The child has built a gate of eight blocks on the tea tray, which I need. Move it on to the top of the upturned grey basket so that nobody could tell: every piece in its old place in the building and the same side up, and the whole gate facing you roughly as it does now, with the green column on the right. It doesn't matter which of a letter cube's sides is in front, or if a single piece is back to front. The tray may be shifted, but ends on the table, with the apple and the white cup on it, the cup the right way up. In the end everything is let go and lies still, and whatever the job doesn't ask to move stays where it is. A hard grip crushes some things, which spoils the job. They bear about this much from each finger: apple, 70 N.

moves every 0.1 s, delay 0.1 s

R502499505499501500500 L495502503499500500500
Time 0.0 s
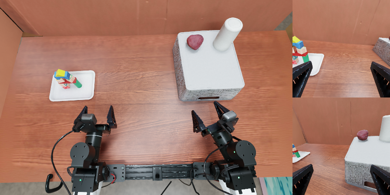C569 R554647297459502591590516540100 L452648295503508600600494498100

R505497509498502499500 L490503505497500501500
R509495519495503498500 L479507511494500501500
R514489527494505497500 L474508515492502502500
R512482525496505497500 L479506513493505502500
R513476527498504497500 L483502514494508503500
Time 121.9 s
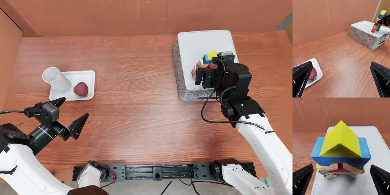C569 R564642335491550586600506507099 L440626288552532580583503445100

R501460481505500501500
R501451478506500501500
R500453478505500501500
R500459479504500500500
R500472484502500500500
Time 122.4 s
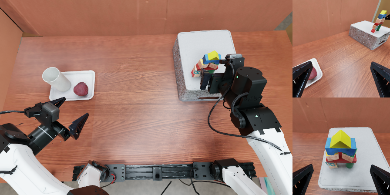C569 R565632326491551586600506507099 L440626288552532580583503445100

R499479488501501500500
R499483493
R499484497503501500500
R500484498504501500500
R500484498504501500500
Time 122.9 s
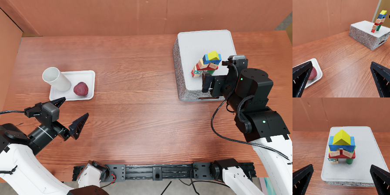C569 R565630323491552585600505507099 L440626288552532580583503445100

R500484498503501500500
R500485498503501500500
R501487499503501501500
R501492499
R501497500
hold
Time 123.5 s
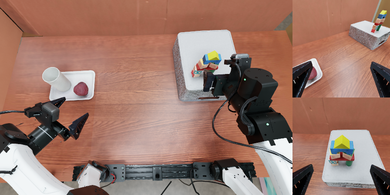C569 R565626323491549587600505507099 L440626288552532580583503445100

hold
hold
hold
hold
hold
hold
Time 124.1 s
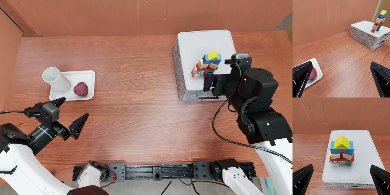C569 R565626323491549586600506507099 L440626288552532580583503445100

hold
hold
hold
hold
hold
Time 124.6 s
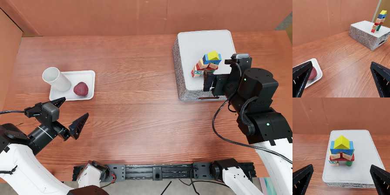C569 R565626323491549586600506507099 L440626288552532580583503445100

hold
hold
hold
hold
hold
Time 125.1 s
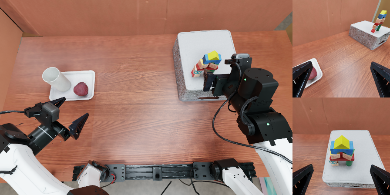C569 R565626323491549586600506507099 L440626288552532580583503445100

done
